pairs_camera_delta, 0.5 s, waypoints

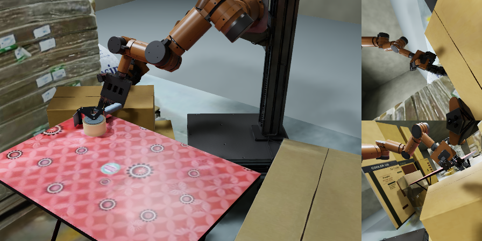R -307 -254 2417, 11 42 -90, 32 -87 -37, 150, tips -94 -46 167, -185 -207 115, -160 -231 111, -37 -90 43, -19 -109 36. L -371 -155 2176, -14 -25 96, 25 93 28, 151, tips -95 46 167, -184 208 114, -160 232 111, -37 91 42, -18 109 35. Base. Camera 946, 0 -87 -49

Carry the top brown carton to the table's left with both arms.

R: position x=-1 y=+19 z=-14 rotation rx=+0.6 ry=-0.2 rz=+0.2 thumb thumb_x=+0 thumb_y=+0 thumb_z=+0 index index_x=+0 index_y=+0 index_z=-2 middle middle_x=+0 middle_y=+0 middle_z=+0 ring ring_x=+0 ring_y=+0 ring_z=-1 little little_x=+0 little_y=+0 little_z=+0 | L: position x=+0 y=+0 z=+23 rotation rx=-0.3 ry=+0.1 rz=-0.1 thumb thumb_x=+0 thumb_y=+0 thumb_z=+0 index index_x=-2 index_y=+1 index_z=-5 middle middle_x=+0 middle_y=+0 middle_z=-1 ring ring_x=+0 ring_y=+0 ring_z=+0 little little_x=+0 little_y=+0 little_z=-1 | base forward=+0 left=+0 turn_left=+0.0
